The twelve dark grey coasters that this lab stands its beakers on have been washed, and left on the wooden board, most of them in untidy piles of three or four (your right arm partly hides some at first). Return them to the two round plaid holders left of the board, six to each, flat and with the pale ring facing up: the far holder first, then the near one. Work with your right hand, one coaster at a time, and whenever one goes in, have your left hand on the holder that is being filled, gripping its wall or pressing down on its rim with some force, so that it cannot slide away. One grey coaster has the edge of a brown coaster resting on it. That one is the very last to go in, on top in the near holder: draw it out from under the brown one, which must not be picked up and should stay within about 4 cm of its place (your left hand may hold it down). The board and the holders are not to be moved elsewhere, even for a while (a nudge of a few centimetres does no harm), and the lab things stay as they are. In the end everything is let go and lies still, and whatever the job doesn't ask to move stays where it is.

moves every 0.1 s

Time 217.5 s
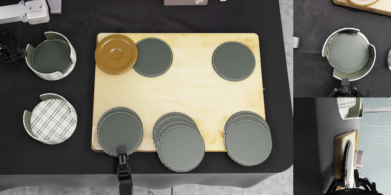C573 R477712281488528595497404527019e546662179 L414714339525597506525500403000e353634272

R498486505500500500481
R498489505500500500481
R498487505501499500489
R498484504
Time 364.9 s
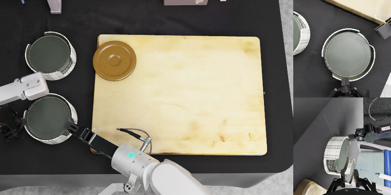C573 R449703292419534548471406518023e557661206 L419714296524596511541500409000e338610267

R526477498501500499521 L499505498
R528477500500499499514 L499505498
R526478499 L499505498
R517486500 L499505498
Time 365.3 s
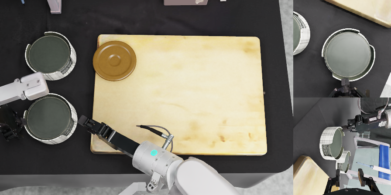C573 R460695292419535548470406518039e564650205 L419714296524596511541500409000e338610267

R506495498 L499505498
R500498498 L499505498
R499498498 L499505498
R499498499 L499505498
R499498499 L499502499
R499498499 L500500500
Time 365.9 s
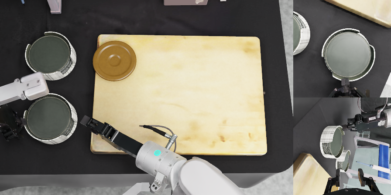C573 R461695292419535547470406518039e565648205 L419714296524596511541500409000e338610267

R499498499 L499494500
L499489500
L500484500500500500540
L501484501501500500540
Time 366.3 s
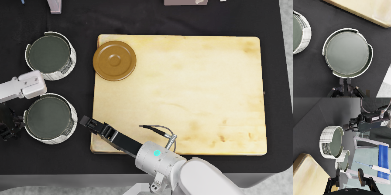C573 R460694292419535547470406517039e565648205 L418710296524597510541500409017e337608267

L501486501501500500532
L500489500500500500513
L500490501
L501490501
